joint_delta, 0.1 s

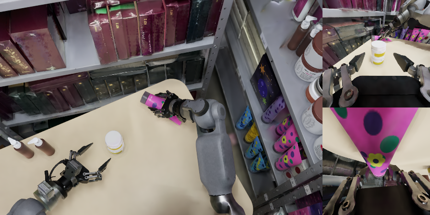R joints -38 86 32 83 139 26 69, 630 -71 28, 52 55 -65, -81 56 -18, 56. L joints 55 -18 16 -114 -50 -11 7, 436 135 99, 65 -71 -29, -74 -68 0, 84. Camera 109 -29 1181, 39 -5 -92, -14 -99 0

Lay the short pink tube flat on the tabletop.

R500500500500500500500518 L500500500500500500500501
